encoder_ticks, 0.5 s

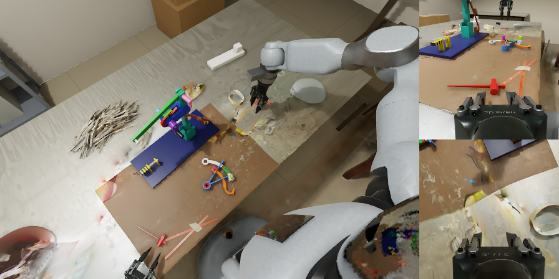R joints 28 43 -99 68 37 -18 -58, 511 -371 88, -4 13 -99, 98 -21 -7, 47. L joints 114 -23 -19 -82 -45 -42 43, 233 318 28, 43 -81 -39, -87 -49 4, 40. Camera 138 129 960, 36 -24 -90, -55 -83 0
2362,2537,921,2825,2473,1843,1391,47,3340,1792,1828,1119,1538,1570,2543,40

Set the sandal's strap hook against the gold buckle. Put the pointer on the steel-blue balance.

2293,2574,958,2684,2477,1797,1386,47,3355,1755,1768,1118,1558,1597,2579,40
